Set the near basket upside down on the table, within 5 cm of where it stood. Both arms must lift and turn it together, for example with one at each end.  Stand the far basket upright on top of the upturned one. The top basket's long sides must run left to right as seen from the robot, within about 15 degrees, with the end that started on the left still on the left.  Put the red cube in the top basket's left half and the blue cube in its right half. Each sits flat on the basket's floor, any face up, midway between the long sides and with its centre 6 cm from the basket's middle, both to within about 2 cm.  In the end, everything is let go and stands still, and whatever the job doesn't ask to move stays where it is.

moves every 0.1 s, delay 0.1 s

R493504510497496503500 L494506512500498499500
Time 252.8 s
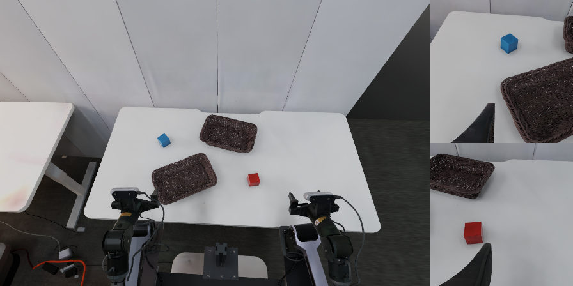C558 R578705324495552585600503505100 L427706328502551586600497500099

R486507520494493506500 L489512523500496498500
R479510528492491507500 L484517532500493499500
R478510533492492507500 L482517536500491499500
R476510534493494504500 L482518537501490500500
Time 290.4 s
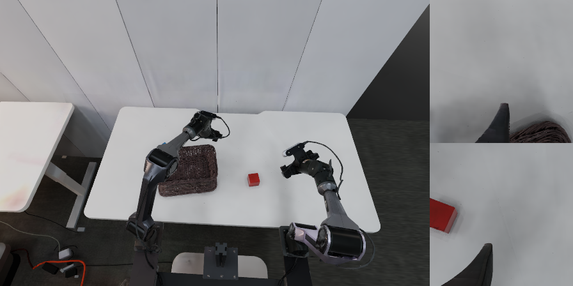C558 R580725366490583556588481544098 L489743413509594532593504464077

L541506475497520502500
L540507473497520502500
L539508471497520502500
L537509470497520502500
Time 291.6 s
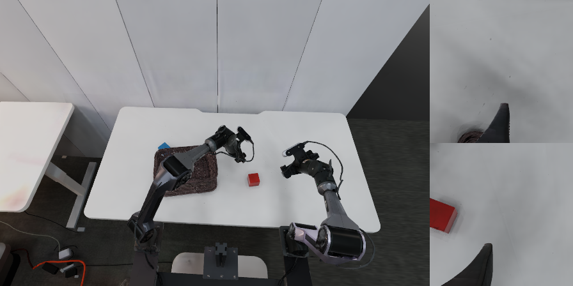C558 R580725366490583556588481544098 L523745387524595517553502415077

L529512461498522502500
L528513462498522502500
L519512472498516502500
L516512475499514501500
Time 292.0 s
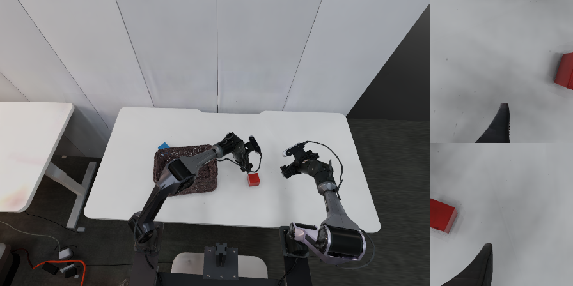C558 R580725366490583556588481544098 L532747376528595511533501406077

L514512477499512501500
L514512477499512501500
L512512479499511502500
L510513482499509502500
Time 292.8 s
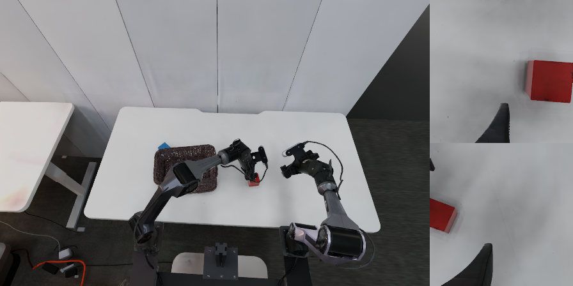C558 R580725366490583556588481544098 L538750368529595507518501402077

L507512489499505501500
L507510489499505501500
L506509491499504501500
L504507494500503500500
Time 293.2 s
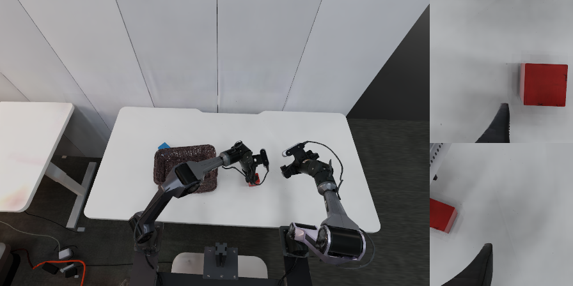C558 R580725366490583556588481544098 L539751366529596505514501401077

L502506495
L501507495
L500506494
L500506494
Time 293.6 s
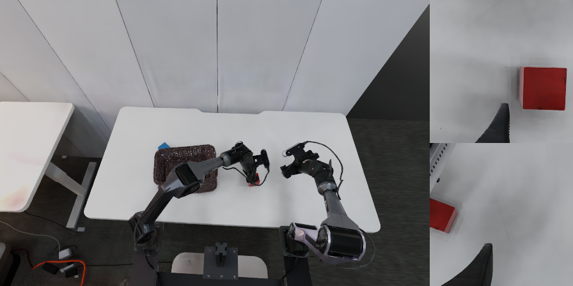C558 R580725366490583556588481544098 L540752366530595505513502401077

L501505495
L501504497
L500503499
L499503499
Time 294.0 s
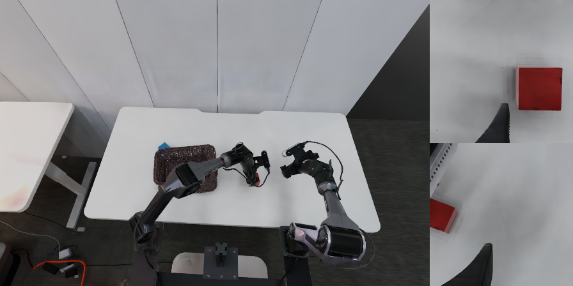C558 R580725366490583556588481544098 L540752365529595505512501401077

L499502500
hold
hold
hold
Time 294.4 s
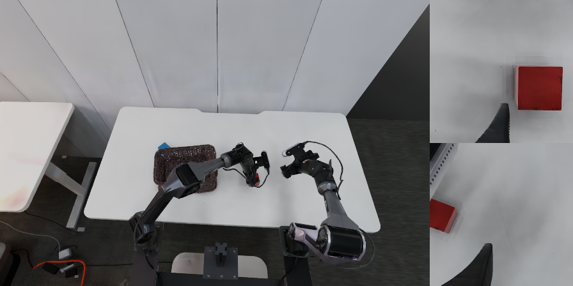C558 R580725366490583556588481544098 L540753364529596504511501401077

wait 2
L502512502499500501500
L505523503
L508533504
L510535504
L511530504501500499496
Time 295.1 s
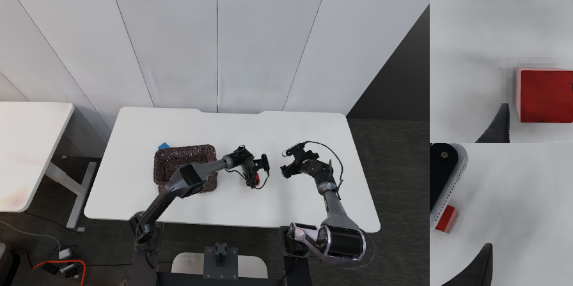C558 R580725366490583556588481544098 L541761365527596503511500401077

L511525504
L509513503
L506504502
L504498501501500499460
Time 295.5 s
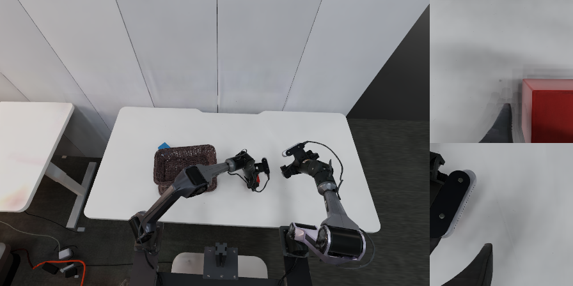C558 R580725366490583556588481544098 L543770365527596503511500401074

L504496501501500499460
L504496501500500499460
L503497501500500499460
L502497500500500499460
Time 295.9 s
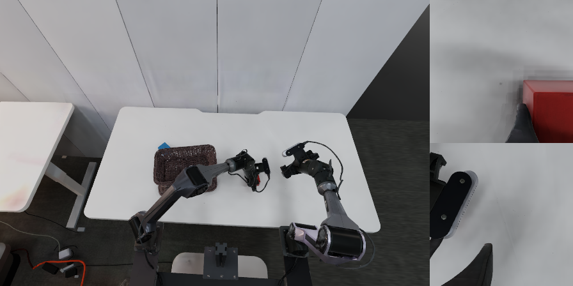C558 R580725366490583556588481544098 L544770366528596503511500401049

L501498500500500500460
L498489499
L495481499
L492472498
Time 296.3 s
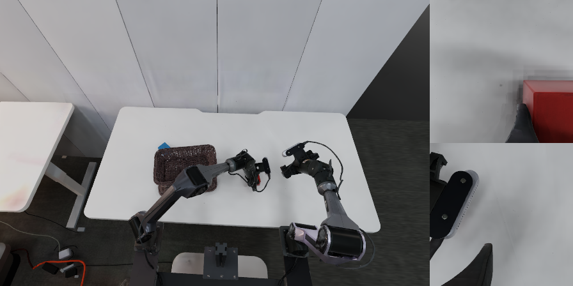C558 R580725366490583556588481544098 L544769365528596503511500401049

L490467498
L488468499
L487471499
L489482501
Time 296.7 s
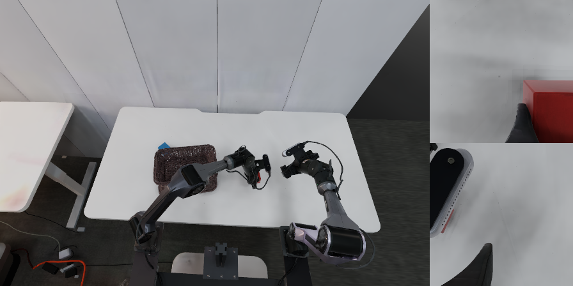C558 R580725366490583556588481544098 L542758364529596503510500401049

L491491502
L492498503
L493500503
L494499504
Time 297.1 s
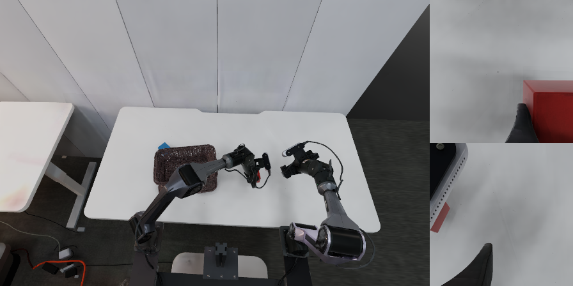C558 R580725366490583556588481544098 L541756364529596503510500401049

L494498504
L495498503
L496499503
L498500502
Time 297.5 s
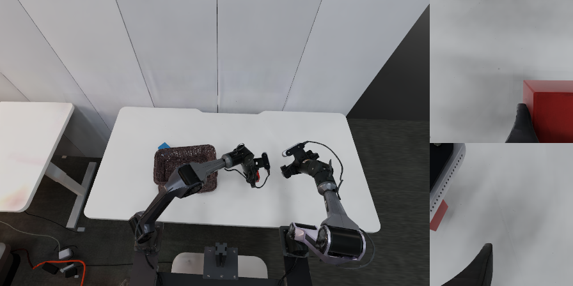C558 R580725366490583556588481544098 L540756364528596503511500401049

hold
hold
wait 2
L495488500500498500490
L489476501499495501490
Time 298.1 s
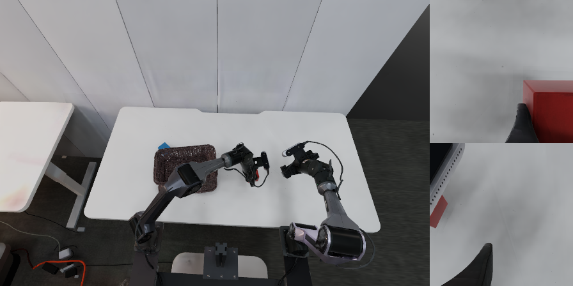C558 R580725366490583556588481544098 L539755365528596503511500401049

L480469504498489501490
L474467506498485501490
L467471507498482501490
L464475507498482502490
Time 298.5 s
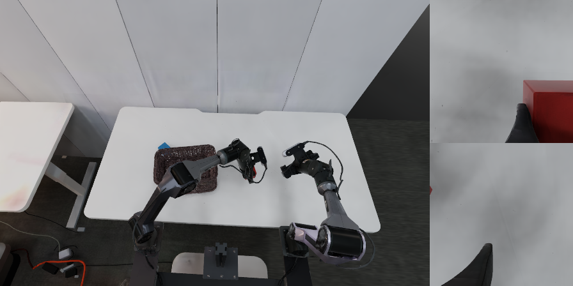C558 R580725366490583556588481544098 L532744366526596505524499403049

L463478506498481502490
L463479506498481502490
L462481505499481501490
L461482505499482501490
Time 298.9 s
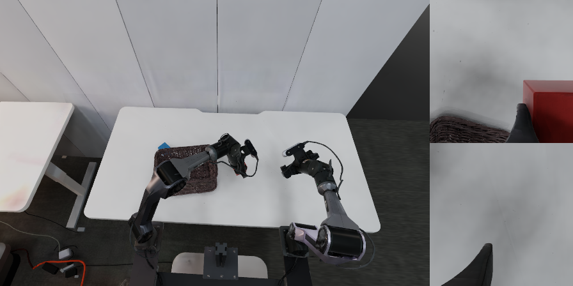C558 R580725366490583556588481544098 L520737368522597509543498410049

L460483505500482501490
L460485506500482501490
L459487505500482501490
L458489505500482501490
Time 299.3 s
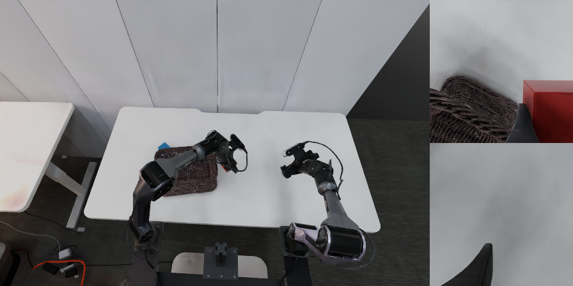C558 R580725366490583556588481544098 L508732369520597512558498418049

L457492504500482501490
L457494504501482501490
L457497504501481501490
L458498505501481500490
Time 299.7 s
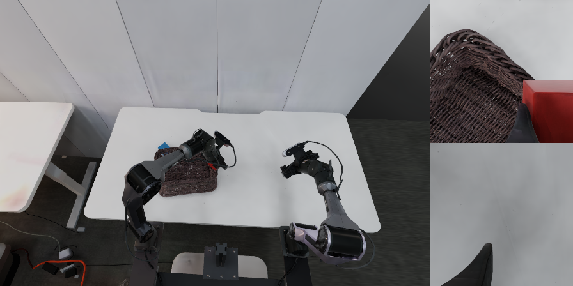C558 R580725366490583556588481544098 L491728370514598515574500433049

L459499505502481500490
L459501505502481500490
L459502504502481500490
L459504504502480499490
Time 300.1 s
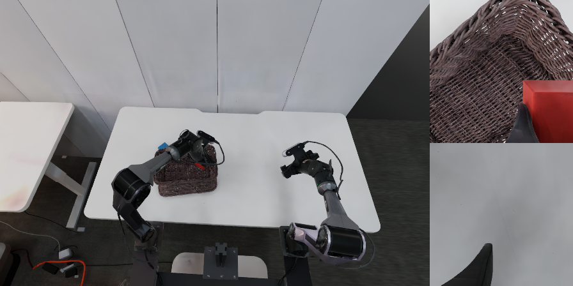C558 R580725366490583556588481544098 L479728370510598518585501448049

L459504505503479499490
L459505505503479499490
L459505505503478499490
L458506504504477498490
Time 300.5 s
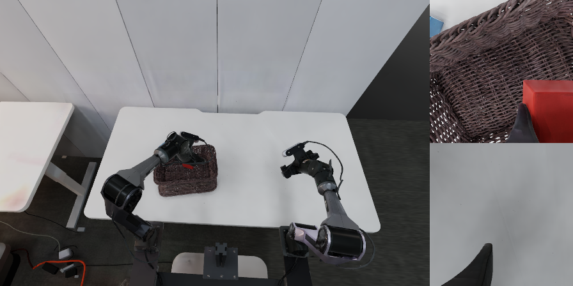C558 R580725366490583556588481544098 L465729371505598521595502469049

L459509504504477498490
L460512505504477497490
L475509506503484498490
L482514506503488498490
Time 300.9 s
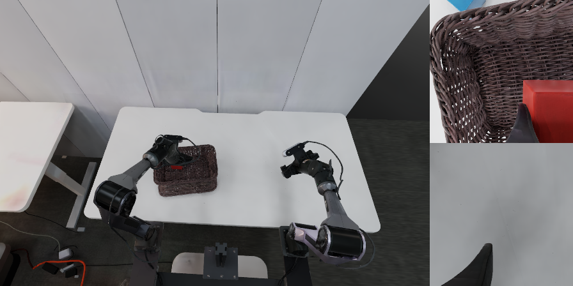C558 R580725366490583556588481544098 L449733371500597524600501497049

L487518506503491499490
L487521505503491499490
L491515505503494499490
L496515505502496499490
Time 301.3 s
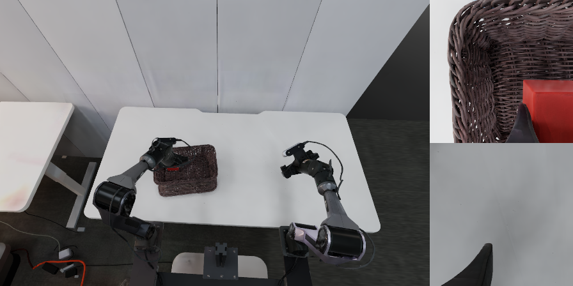C558 R580725366490583556588481544098 L446737371499596526600500504049

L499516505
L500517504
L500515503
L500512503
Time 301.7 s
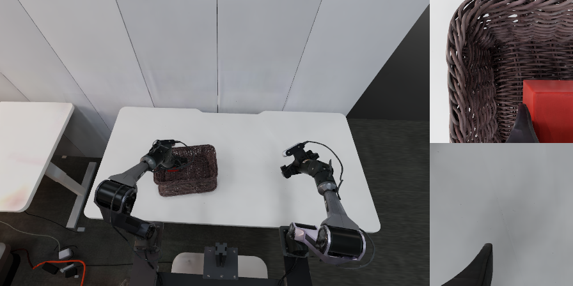C558 R580725366490583556588481544098 L445741372499596527600499507049

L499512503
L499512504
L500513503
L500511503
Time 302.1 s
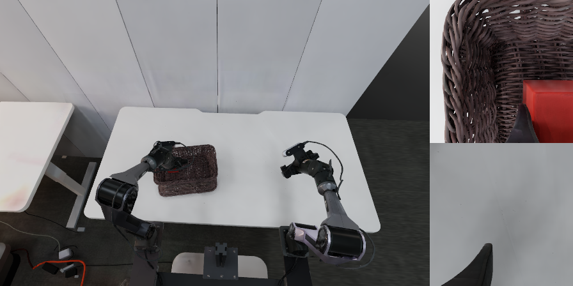C558 R580725366490583556588481544098 L445744372499596527600499507049

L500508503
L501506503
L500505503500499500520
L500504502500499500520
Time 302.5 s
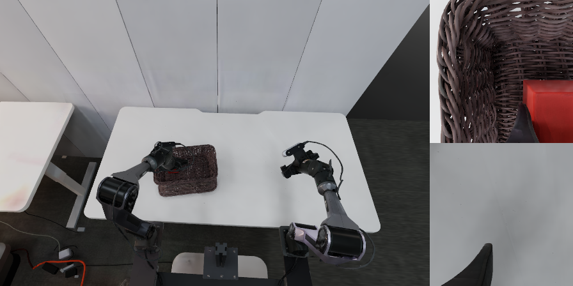C558 R580725366490583556588481544098 L445745372499596528600499507050

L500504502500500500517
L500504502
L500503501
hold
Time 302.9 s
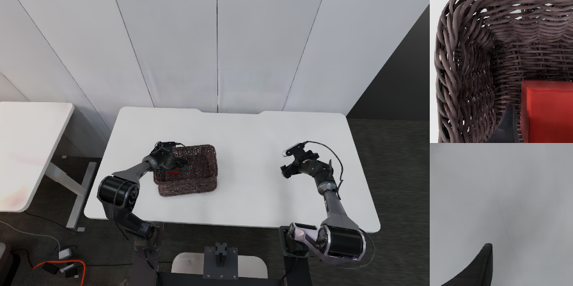C558 R580725366490583556588481544098 L445746373499596528600499507068

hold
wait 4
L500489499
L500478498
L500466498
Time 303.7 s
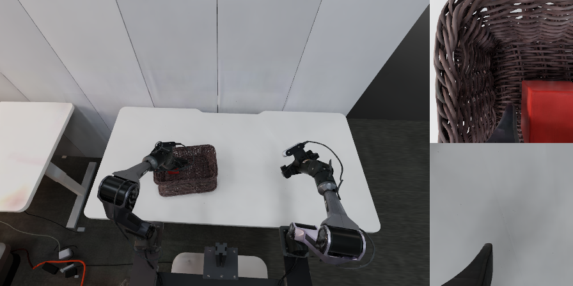C558 R580725366490583556588481544098 L445745372499596527600499507068

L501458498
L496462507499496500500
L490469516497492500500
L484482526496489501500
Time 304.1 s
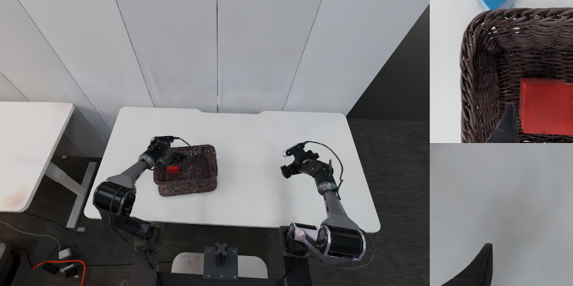C558 R580725366490583556588481544098 L443733375497596528599500510068

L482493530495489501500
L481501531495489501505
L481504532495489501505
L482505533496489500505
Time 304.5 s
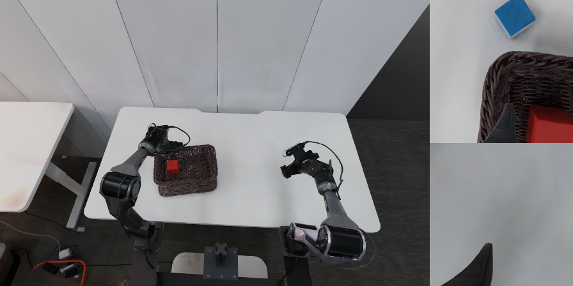C558 R580725366490583556588481544098 L438732385493597523598503520071

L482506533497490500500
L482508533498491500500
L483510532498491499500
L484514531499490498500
